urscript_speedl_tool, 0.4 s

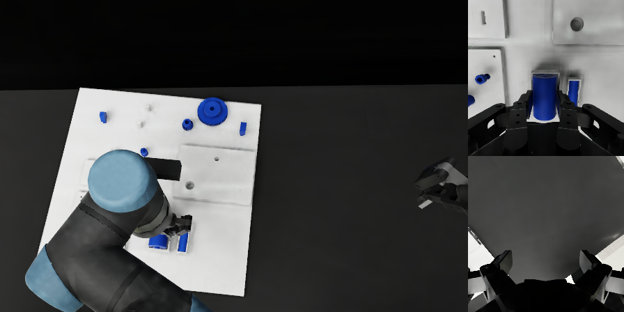R 271 539 117, 2 100 1, 77 -1 -64, 85. L -135 798 165, 0 100 0, 100 0 -10, 30. Camera 848, 0 93 36, 100 0 0

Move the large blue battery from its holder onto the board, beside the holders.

speedl(in_tool([0.000, 0.000, 0.000, 0.00, 0.00, 0.00]), a=5) # right
rq_move(0) # right
speedl(in_tool([0.002, 0.001, -0.021, 0.00, 0.00, 0.00]), a=5) # left
rq_move(254) # left
